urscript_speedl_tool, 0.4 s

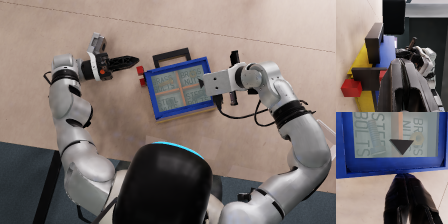R 120 849 240, -47 86 19, -21 -32 92, 0. L -83 847 288, 98 0 21, 0 -100 1, 0. Camera 920, 0 98 18, 100 0 0

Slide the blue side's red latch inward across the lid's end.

speedl(in_tool([0.000, 0.000, 0.000, 0.00, 0.00, 0.00]), a=5) # right
rq_move(255) # right
speedl(in_tool([-0.001, -0.001, 0.001, 0.01, 0.00, -0.01]), a=5) # left
rq_move(255) # left
